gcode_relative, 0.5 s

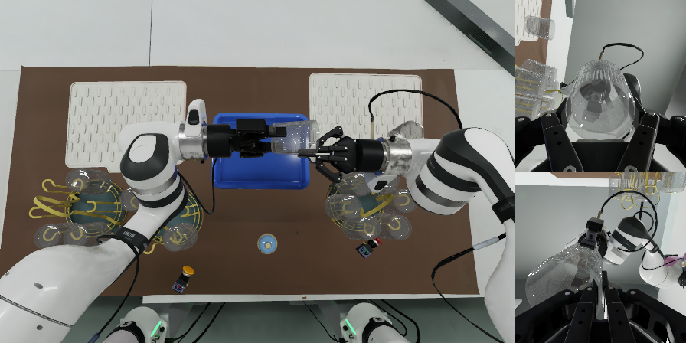R 552 -115 315, 5 100 0, -100 5 -3, 7. L 582 -67 318, 1 -100 0, 22 0 98, 69. Camera 449 -1 856, 12 -2 -99, -1 -100 2

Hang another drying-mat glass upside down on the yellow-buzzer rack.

T1 G91 G1 X-0.5 Y-1.4 Z0.2 A0.1 B0.1 C0.0 S39.6
T2 G91 G1 X0.3 Y0.1 Z0.0 A-0.3 B0.0 C0.1 S27.9
